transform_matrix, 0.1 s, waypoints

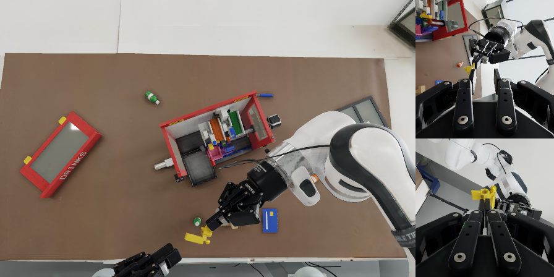R 347 -1 405, -60 79 -5, -40 -25 89, 3. L 308 77 467, 45 -80 -41, -3 -47 88, 30. Camera 451 20 890, 14 -2 -99, 0 -100 2
right matrix: -0.691 -0.396 -0.605 0.347 -0.555 -0.245 0.795 -0.001 -0.463 0.885 -0.050 0.405; gripper: 0.003
left matrix: 0.893 -0.034 0.449 0.308 0.382 -0.470 -0.796 0.077 0.238 0.882 -0.407 0.467; gripper: 0.030

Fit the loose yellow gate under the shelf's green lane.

right matrix: -0.696 -0.410 -0.590 0.356 -0.514 -0.290 0.808 -0.003 -0.502 0.865 -0.009 0.430; gripper: 0.000
left matrix: 0.887 -0.040 0.460 0.299 0.398 -0.439 -0.806 0.080 0.234 0.898 -0.374 0.467
